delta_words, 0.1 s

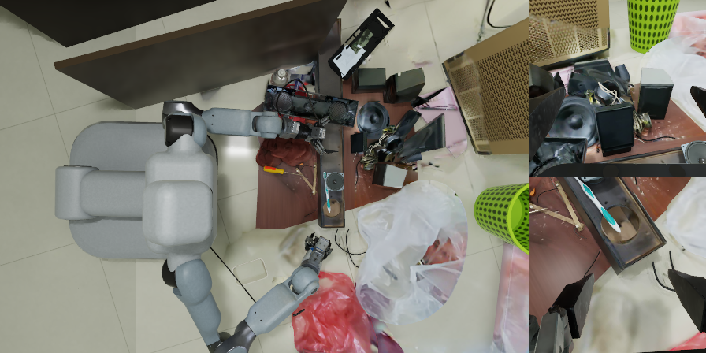R 287 1752 -287, 34 86 38, 88 -14 -46, 67. L 342 1644 112, 95 27 -14, -15 0 -99, 101. Camera 2017, 3 100 -2, 100 -3 0

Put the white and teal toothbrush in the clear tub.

R right 11 down 17 away 19 tipnear 4 ccw 6 tipleft 2 close 7
